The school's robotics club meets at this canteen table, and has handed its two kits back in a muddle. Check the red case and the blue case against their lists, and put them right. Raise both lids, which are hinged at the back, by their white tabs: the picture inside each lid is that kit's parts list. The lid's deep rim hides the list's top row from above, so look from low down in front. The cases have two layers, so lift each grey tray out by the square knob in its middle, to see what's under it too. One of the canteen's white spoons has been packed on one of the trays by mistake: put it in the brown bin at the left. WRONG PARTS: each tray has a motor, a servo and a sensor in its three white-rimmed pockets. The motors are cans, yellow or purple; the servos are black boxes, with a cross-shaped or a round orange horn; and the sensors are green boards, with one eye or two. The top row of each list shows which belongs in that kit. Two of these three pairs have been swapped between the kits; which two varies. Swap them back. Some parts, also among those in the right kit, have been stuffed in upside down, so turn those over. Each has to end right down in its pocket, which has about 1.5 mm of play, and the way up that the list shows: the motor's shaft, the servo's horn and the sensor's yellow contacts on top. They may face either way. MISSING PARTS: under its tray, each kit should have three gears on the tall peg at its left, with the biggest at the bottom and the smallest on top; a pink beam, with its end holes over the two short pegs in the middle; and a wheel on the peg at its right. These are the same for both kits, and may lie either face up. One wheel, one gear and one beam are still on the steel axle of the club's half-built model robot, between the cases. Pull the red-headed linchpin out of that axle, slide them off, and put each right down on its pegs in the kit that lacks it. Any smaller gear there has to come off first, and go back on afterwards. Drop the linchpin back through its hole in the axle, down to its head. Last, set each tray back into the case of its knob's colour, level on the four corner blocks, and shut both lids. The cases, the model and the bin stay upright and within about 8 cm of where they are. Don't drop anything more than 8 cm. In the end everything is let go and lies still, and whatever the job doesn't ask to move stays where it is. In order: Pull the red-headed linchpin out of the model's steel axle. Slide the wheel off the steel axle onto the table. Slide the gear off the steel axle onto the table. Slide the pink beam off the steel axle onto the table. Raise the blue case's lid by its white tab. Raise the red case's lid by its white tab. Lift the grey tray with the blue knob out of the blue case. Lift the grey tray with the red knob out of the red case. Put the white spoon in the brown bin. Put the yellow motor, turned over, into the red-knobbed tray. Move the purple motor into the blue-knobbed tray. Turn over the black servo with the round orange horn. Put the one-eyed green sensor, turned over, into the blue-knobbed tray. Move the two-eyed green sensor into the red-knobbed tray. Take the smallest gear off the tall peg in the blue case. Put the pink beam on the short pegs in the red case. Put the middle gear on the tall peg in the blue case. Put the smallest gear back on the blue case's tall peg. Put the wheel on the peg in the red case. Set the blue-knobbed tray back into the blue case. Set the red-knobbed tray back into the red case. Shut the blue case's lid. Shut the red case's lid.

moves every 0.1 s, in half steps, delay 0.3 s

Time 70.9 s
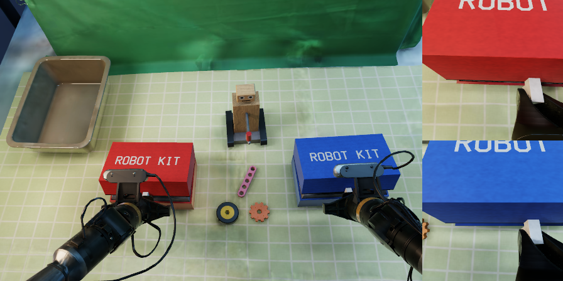C561 R559690320502588548600497502012 L446690320500588547600502496012

R499412600504500502500 L504418598
R499434600 L504438598500502500500
R498452598501500503500 L503454596
R499466581 L504466579500500500500
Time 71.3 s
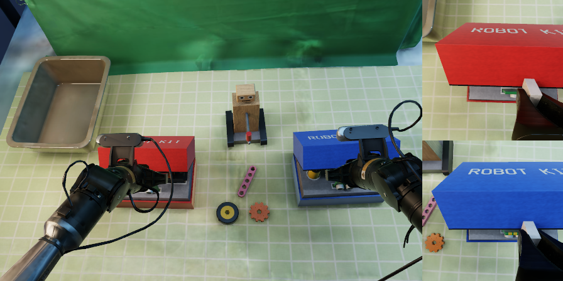C561 R559676332501588547600497502012 L447677332501589546600502496012

R500478579499500502500 L504478579
R500484583 L502484584500500500500
R499488565 L502486569
R500496559499502502500 L502492560500500500500
